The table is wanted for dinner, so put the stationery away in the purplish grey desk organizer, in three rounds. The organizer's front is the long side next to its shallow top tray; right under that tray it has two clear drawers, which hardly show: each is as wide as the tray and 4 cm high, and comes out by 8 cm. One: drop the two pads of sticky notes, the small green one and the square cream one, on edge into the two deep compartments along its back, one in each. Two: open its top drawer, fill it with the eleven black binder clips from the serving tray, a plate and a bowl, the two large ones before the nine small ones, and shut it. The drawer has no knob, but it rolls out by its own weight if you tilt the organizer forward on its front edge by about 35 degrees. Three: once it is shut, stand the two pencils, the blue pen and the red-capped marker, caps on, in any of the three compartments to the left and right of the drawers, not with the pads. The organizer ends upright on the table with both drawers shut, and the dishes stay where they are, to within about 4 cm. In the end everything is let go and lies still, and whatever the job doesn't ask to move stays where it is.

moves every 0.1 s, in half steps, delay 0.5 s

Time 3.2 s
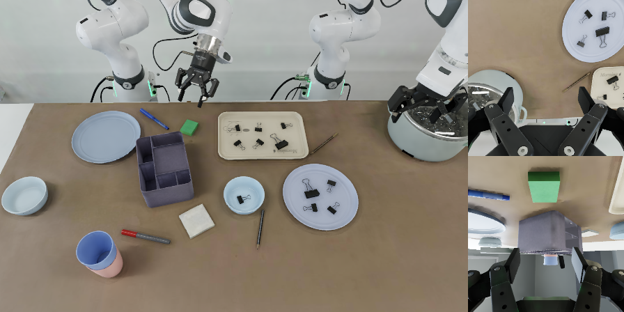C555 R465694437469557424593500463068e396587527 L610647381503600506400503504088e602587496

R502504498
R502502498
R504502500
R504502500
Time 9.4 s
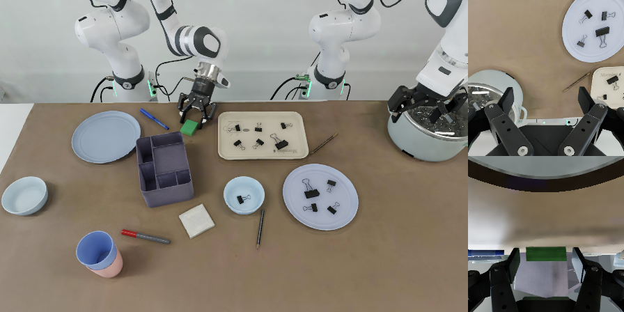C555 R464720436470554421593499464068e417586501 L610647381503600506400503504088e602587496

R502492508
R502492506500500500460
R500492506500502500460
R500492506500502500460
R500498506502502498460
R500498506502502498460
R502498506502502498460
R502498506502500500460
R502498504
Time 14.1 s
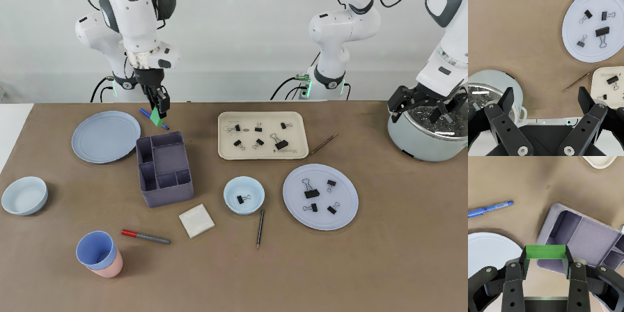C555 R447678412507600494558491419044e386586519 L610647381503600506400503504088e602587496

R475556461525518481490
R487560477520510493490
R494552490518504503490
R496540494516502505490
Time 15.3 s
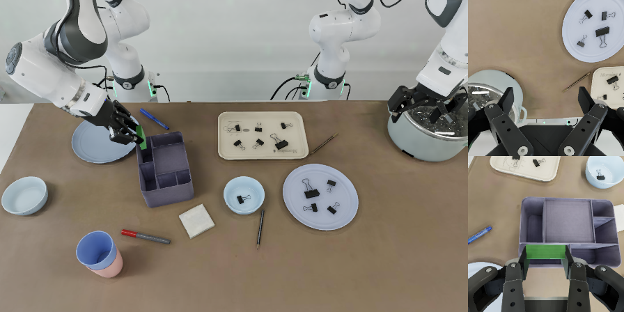C555 R437683395555583510525494403044e390584500 L610647381503600506400503504088e602587496

R490538500512502506490
R490534500510502504490
R490534500510502504490
R490534500510502504490
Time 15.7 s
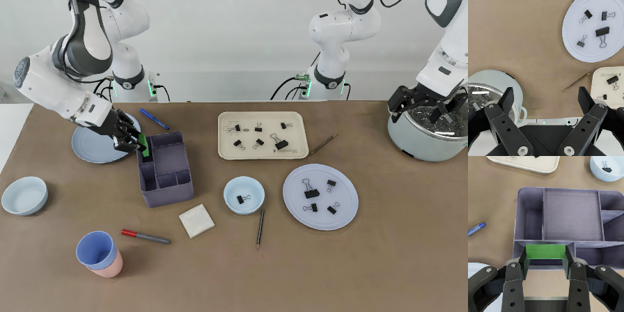C555 R437691394555583510526495404044e392585496 L610647381503600506400503504088e602587496

R492532500510502504490
R494524498508502504490
R498514498506502502490
R502502496
R502494498
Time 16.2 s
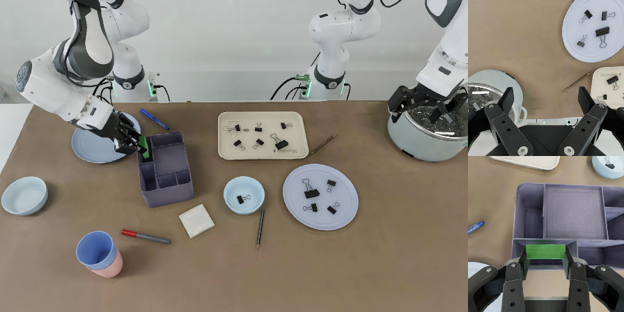C555 R437693394554583511526496404044e393585494 L610647381503600506400503504088e602587496

R502490500
R502490502
R502494504
R502496504
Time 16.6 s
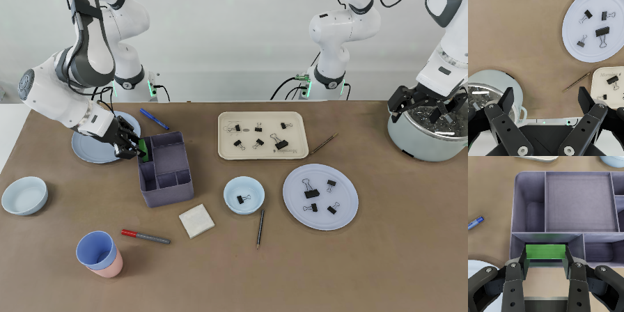C555 R435698394553584513525500403044e395585491 L610647381503600506400503504088e602587496

R500498504
R500498504
R500498504
R500498504
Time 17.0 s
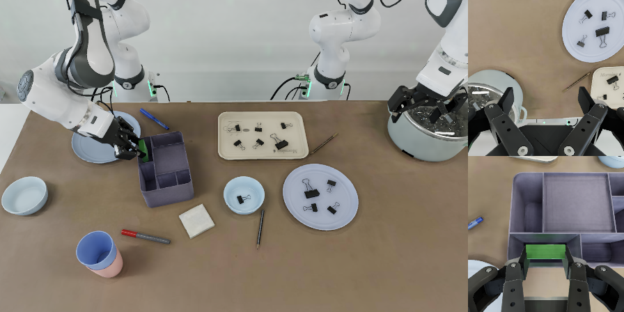C555 R436697394553584514525500403044e396585491 L610647381503600506400503504088e602587496

R500498504
R500498504
R500498504
R500498504
R500498504
R500498504
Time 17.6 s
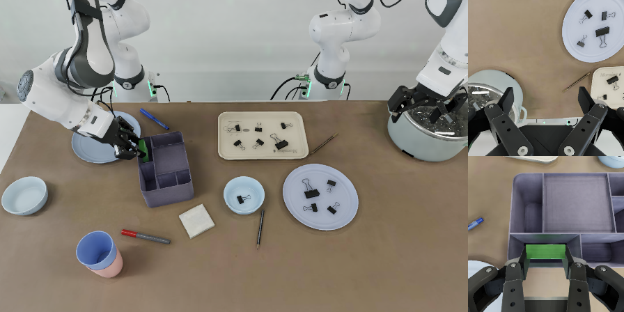C555 R436697394553584514525500403044e396585491 L610647381503600506400503504088e602587496

R500498506500498500514
R500498506500498502514
R496484506498498502514
R492470502498498502510
R488444496
R484424487
R508432454500492504500
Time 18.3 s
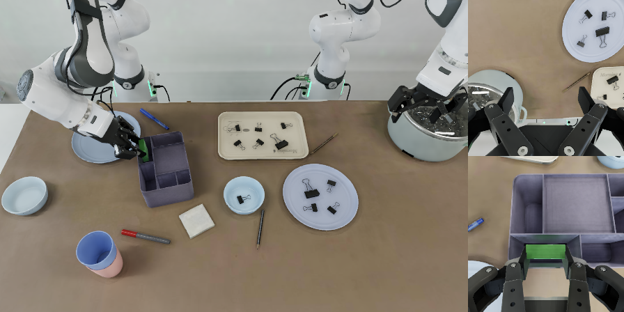C555 R436696394553584514525500403046e395585491 L610647381503600506400503504088e602587496

R533450423500488504500
R562470390502482506528
R585486363504478508528
R604502340504476506528
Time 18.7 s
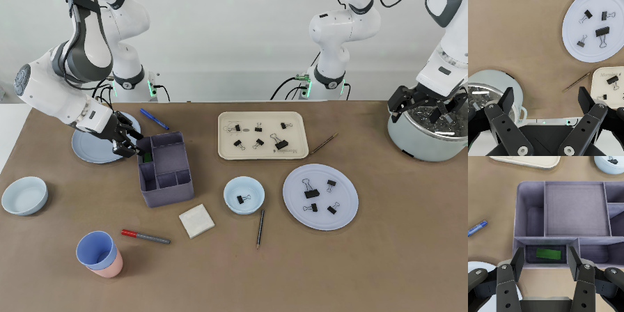C555 R436692394554583513525500403058e394585493 L610647381503600506400503504088e602587496

R613514326504476506515
R611544326504474506500
R607568328504474506500
R596604342502474504500
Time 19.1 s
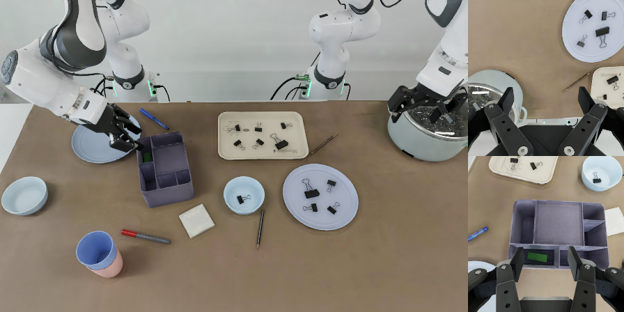C555 R440679388554583514529497404066e396586491 L610647381503600506400503504088e602587496

R586630355502476502500
R571652379500478502500
R560662398500480500500
R547648422500482498500
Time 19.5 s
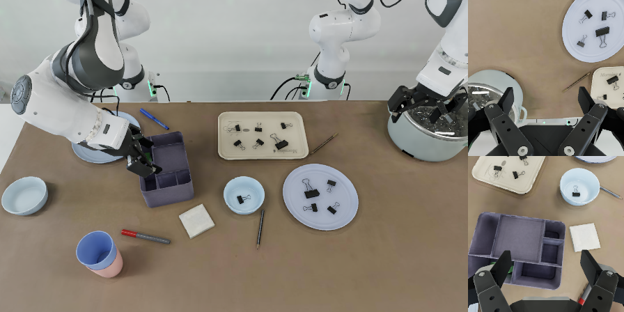C555 R456677368552583520538499408087e408593471 L610647381503600506400503504088e602587496

R538630437498484498500
R530598453498486498500
R523572465496488498500
R521548475496490496500
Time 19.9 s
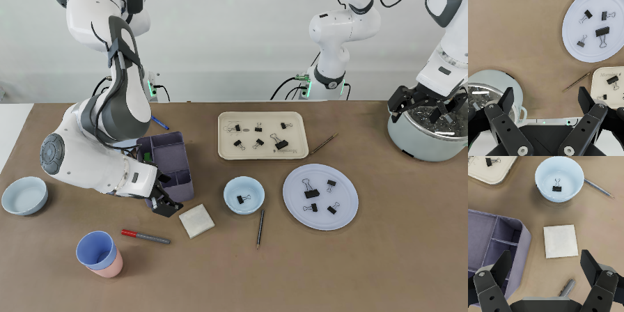C555 R467692351548584525545501411087e418609450 L610647381503600506400503504088e602587496

R517534483496492496500
R515526487496492496500
R512526488498492496500
R512528490498492496500
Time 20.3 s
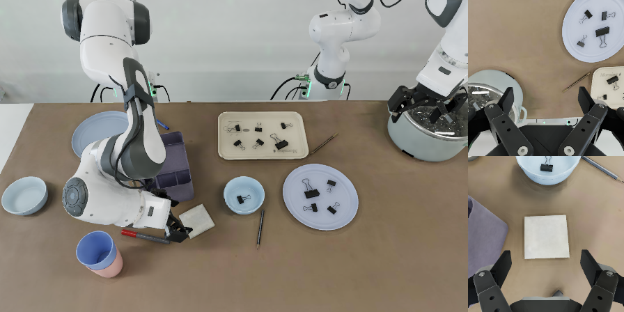C555 R471708344546584528549502413087e421622440 L610647381503600506400503504088e602587496

R512530492498492498500
R512530494500492498500
R508524494
R506512496
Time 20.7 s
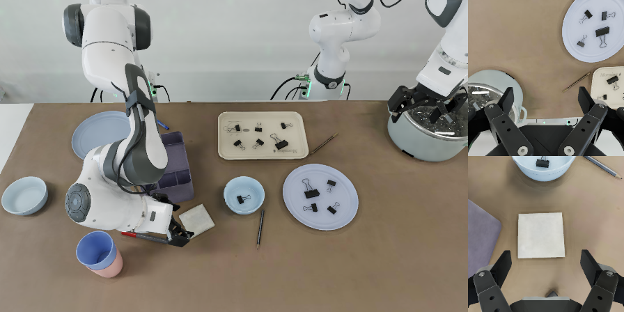C555 R472710342546584527549501413087e421625438 L610647381503600506400503504088e602587496

R502502496
R498494498
R498490502
R498492504
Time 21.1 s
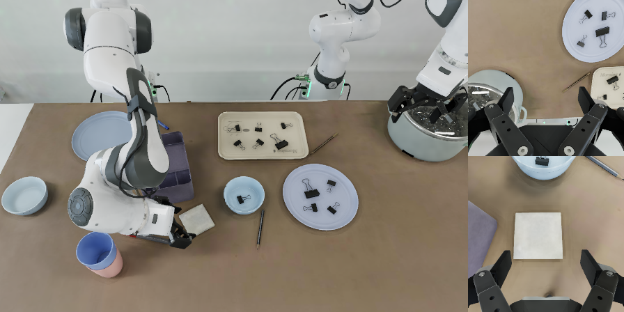C555 R473712341547584528551500414087e421627437 L610647381503600506400503504088e602587496

R498496504
R498498506
R500498506
R500498506
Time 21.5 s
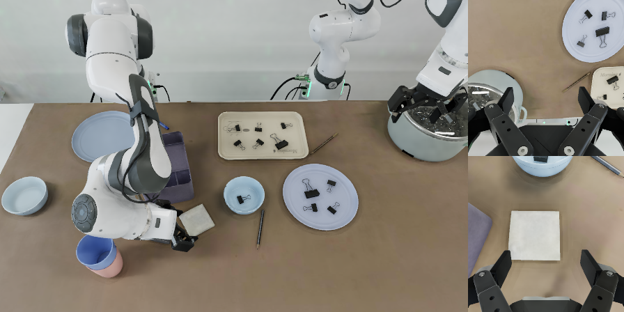C555 R474714340546584529553500415087e422630436 L610647381503600506400503504088e602587496

R498498506
R498498506
R500498506
R500498506
R500498504
R500500504
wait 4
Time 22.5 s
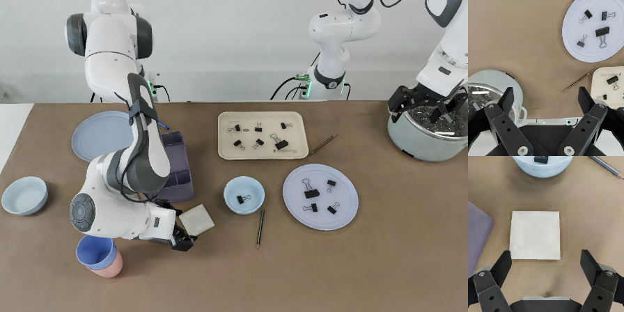C555 R473713340547584529553500415087e421630436 L610647381503600506400503504088e602587496

hold
R500502496
R500502496
R498502496
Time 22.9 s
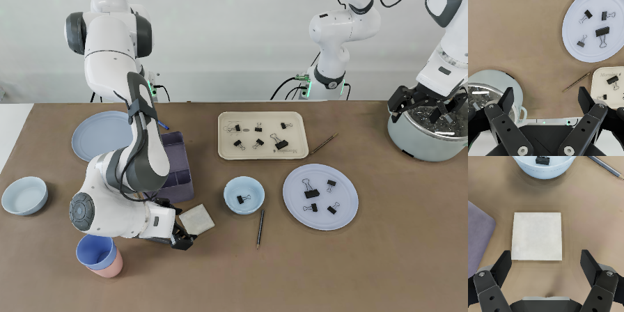C555 R473713341547583530553501415087e421629436 L610647381503600506400503504088e602587496

R502502506
R505504518
R509518530
R510530540
R507532534
R501528524
R497516514
R496506506
